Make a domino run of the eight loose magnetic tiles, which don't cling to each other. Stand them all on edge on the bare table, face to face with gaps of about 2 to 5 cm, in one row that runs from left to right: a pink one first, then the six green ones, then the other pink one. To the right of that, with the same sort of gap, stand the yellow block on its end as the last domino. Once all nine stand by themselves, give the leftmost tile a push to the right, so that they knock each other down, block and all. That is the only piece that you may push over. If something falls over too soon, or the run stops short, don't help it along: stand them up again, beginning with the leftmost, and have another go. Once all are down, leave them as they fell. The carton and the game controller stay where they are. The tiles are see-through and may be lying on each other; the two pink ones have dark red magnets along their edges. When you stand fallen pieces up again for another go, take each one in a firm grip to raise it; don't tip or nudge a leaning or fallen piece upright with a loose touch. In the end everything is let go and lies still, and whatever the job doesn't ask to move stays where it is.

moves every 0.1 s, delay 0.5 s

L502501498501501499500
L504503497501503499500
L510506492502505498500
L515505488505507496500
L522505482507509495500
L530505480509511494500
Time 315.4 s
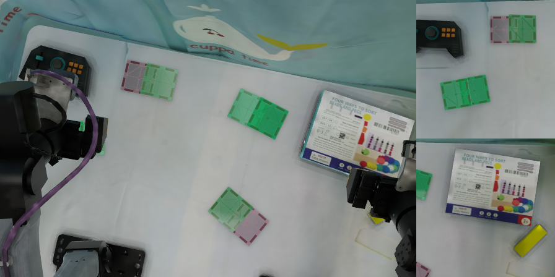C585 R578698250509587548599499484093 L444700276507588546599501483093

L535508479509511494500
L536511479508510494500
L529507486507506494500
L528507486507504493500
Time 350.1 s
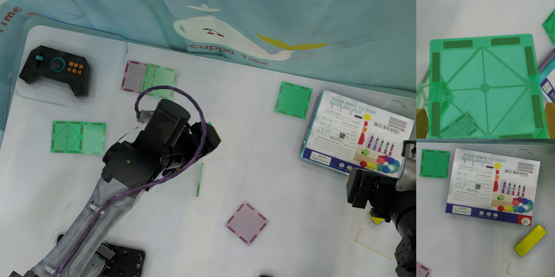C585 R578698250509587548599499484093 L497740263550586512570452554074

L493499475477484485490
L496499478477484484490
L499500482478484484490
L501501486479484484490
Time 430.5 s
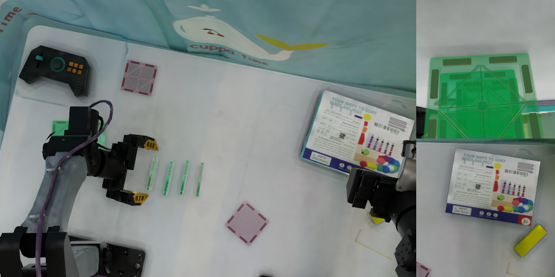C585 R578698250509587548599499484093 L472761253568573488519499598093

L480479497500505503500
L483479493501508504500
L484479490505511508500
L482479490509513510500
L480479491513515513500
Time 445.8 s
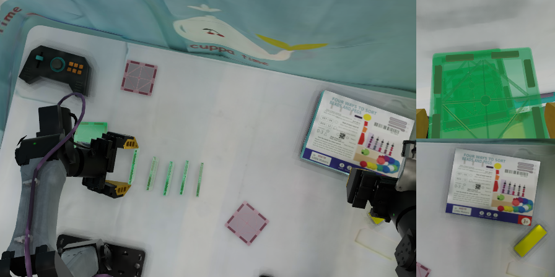C585 R578698250509587548599499484093 L463754257565576497518488598074

L500500495497500499490
L500500495497500499490
L500500495497500499490
L500500495497500499490
L500500495497500499490
L500499496
L500499497
L500499497
L501502497500500499490
L501505496501500498490
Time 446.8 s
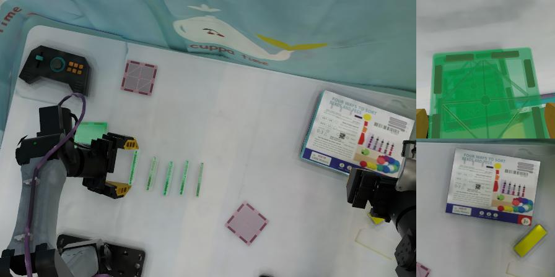C585 R578698250509587548599499484093 L463755256565576496518490598074

L501507497499500498490
L500508500498500498490
L499509504498501499490
L499509504498501499490
L498508505499501499490
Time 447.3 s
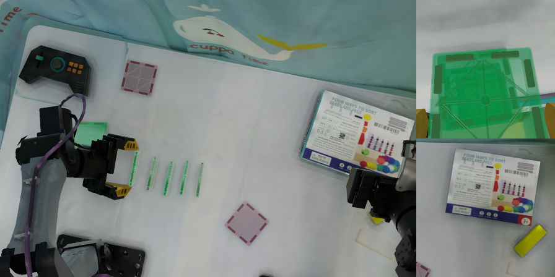C585 R578698250509587548599499484093 L464755255566575495517492598074

L498506506500501499490
L498505507501501500490
L498504508501501500490
L498503508
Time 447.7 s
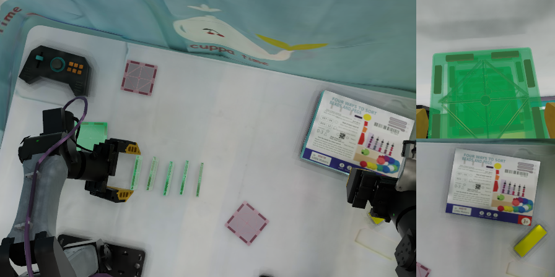C585 R578698250509587548599499484093 L464758253567573490517499599074

L500500500500500500490
L500500500500500500490
hold
hold
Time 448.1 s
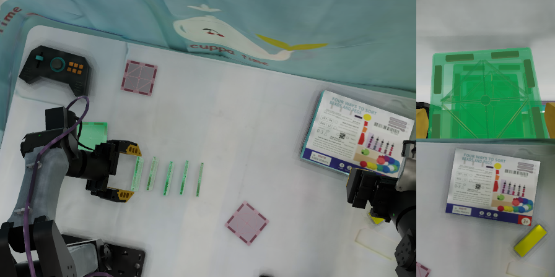C585 R578698250509587548599499484093 L464760253568572486516503599074

L500500500500500500520
L500500500500500500520
L500500500500500500514
hold
hold
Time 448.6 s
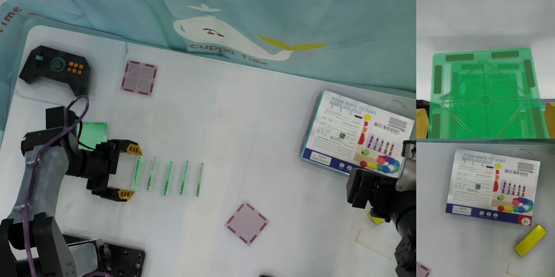C585 R578698250509587548599499484093 L464760253569571486516503599074

hold
L493497501
L486494503
L480488504
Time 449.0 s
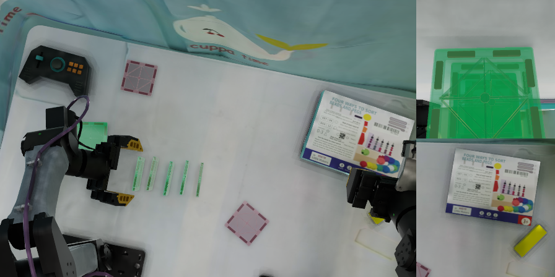C585 R578698250509587548599499484093 L464760253569571486516503599092

L478483505
L480480502503506504500
L482480497505510507500
L483481494508514511500
L482481495513517514500
L481481496516518517500
